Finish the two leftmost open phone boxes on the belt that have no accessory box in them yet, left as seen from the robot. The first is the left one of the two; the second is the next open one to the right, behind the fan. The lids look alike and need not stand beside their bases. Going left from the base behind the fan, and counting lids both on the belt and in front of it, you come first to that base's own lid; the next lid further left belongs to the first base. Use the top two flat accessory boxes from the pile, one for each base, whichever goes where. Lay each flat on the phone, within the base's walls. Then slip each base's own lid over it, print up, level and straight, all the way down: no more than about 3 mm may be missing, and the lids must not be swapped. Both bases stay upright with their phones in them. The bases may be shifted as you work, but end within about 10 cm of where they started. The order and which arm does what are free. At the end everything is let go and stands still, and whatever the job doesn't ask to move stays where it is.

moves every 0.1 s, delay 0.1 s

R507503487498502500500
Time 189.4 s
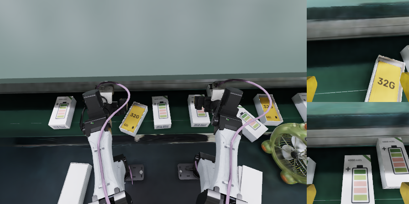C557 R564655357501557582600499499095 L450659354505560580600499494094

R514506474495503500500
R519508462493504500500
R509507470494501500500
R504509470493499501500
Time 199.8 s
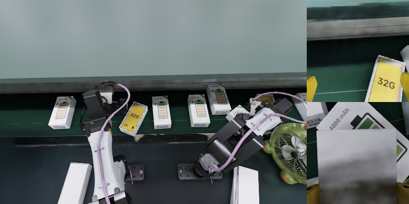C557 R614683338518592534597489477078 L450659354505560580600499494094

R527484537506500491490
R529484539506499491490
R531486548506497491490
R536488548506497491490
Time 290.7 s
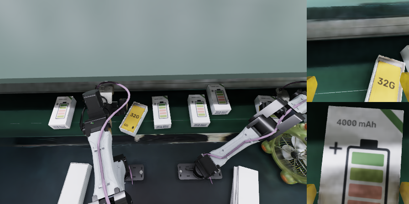C557 R656693363508589546600494495094 L450659354505560580600499494094

R471467490499510491500
R476473488499510492500
R476475487499509493500
R474474488499508494500
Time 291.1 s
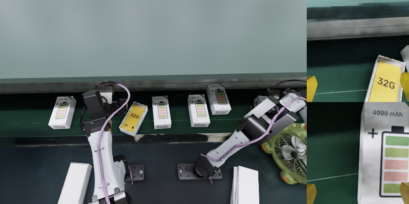C557 R645688358514590541599490489094 L450659354505560580600499494094

R472473489499507495500
R471474488499506495500
R470476486499506496500
R468478484499506497500
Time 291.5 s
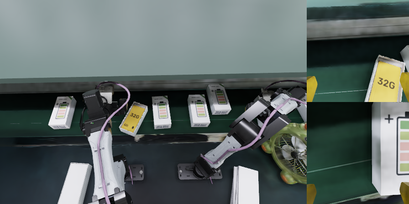C557 R635685354518591537598487484094 L450659354505560580600499494094

R466479481499505498500
R464480476499503500500
R462481473498502501500
R472484480
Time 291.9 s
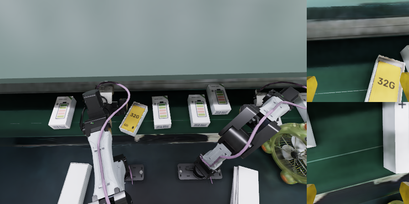C557 R624681347520592534597486481094 L450659354505560580600499494094

R477488474499503502500
R481491467500504503500
R479493459500505504500
R480491456500504504500
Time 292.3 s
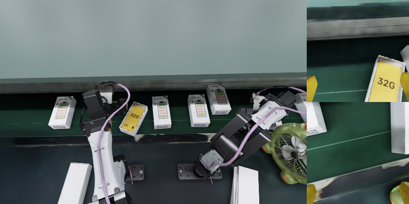C557 R618679339519593532597488479094 L450659354505560580600499494094

R480491458501501503500
R479494458501500504500
R481495472501498503500
R481495473501497503500
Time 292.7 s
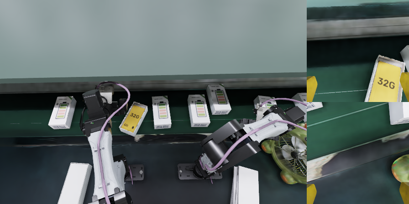C557 R615679326519593530596490473094 L450659354505560580600499494094

R481496470502497503500
R480497461502498503500
R482496471502498502500
R482495474502496502500
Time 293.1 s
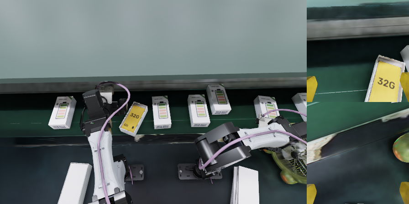C557 R612679314517594529595492470094 L450659354505560580600499494094

R482496472502496502500
R481497463502497503500
R482497475502497502500
R481497477502495502500
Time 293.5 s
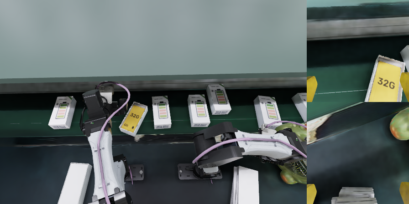C557 R611680301517594529594493468094 L450659354505560580600499494094

R480497475503495502500
R480496465503497502500
R483496477502496502500
R483497480502494502500
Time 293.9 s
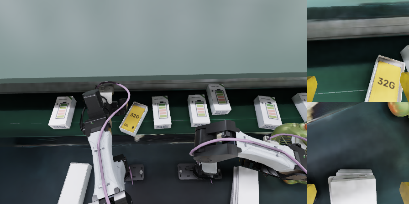C557 R608680289517595528594494466094 L450659354505560580600499494094

R485497479502493502500
R486497473502495502500
R489495476502495501500
R492492488501494500500
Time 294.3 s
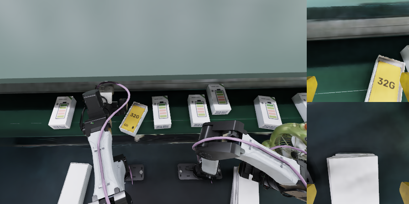C557 R605682279514595529594496467094 L450659354505560580600499494094

R493495493501495500500
R492498495502497501500
R492501494502499502500
R492502495502499502500
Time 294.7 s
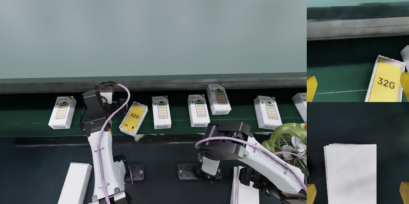C557 R604683275514595529595495470094 L450659354505560580600499494094

R493502497
R493502498501499502500
R493504498
R492504498
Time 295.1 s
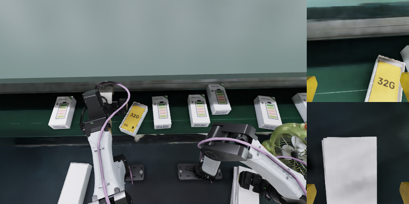C557 R603684272514595530595496470094 L450659354505560580600499494094

R492504499502500502500
R492501500
R493500502
R494499504
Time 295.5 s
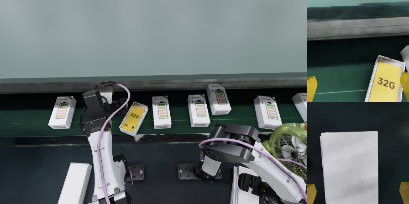C557 R603686271514594530595496469094 L450659354505560580600499494094

R494498505
R494498505
R494498505501500503500
R494498505
R494498504
R494499503
